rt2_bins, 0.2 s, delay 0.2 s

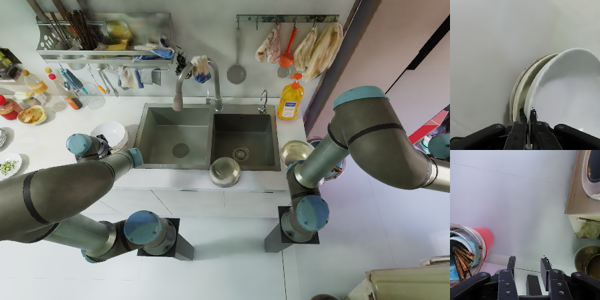R 111 -806 351, 0 0 -100, -100 -7 0, 33. L 413 551 278, 46 13 -88, 85 21 48, 5. Camera -187 15 1229, 50 -3 -87, -8 -100 -2

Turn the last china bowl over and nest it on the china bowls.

0 128 128 128 128 128 128 161 128 128 127 128 130 126 192
